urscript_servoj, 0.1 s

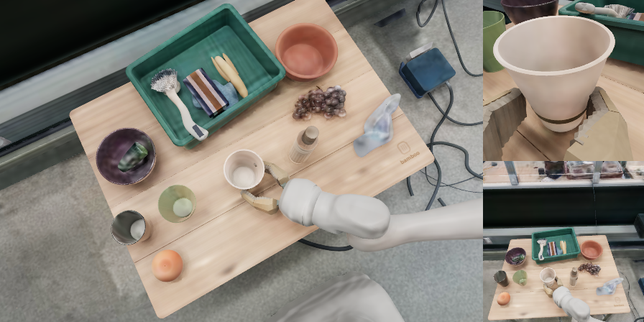R joints -49 83 82 116 -151 29 -105, 497 41 46, 72 60 -34, 63 -78 -4, 89. Camera 361 149 860, 22 -12 -97, -46 -89 0
servoj([-0.8496, 1.4424, 1.4373, 2.0223, -2.6312, 0.4977, -1.8250])
rq_move(114)

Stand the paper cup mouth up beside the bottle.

servoj([-0.9379, 1.4140, 1.4564, 2.0778, -2.5802, 0.4672, -1.8656])
rq_move(112)
